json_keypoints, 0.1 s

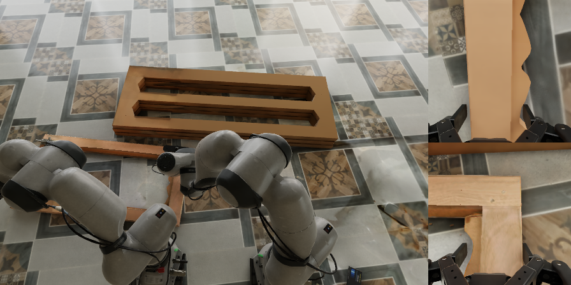R 380 208 12, 30 -1 -95, -4 -100 -1, 89. L 264 895 17, 0 1 -100, -4 -100 -1, 89. Camera -88 34 1187, 48 1 -88, 6 -100 2
{"right": {"points": [343.7, 209.0, 126.7, 382.3, 262.6, 12.6, 377.7, 153.5, 12.0]}, "left": {"points": [263.8, 894.2, 137.3, 261.7, 841.0, 16.7, 266.5, 949.8, 17.8]}}

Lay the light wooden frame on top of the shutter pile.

{"right": {"points": [341.6, 205.9, 127.9, 379.9, 259.1, 13.5, 375.3, 150.0, 13.4]}, "left": {"points": [263.9, 894.1, 137.1, 261.6, 840.5, 16.7, 266.4, 949.5, 17.5]}}
